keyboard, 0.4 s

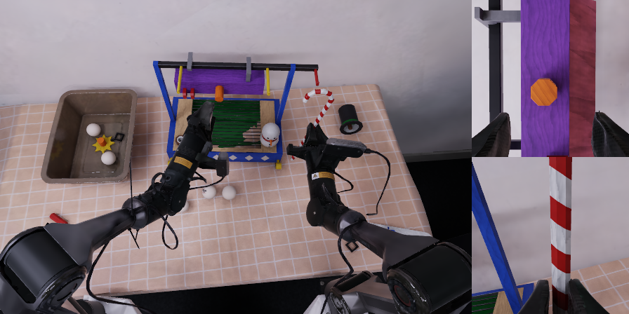R 206 651 390, 2 14 99, 98 17 -4, 9. L -50 609 403, 36 2 93, 0 100 -2, 50. Camera 856, 2 90 43, 100 -2 0

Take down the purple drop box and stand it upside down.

R> w1 x9 L> x1
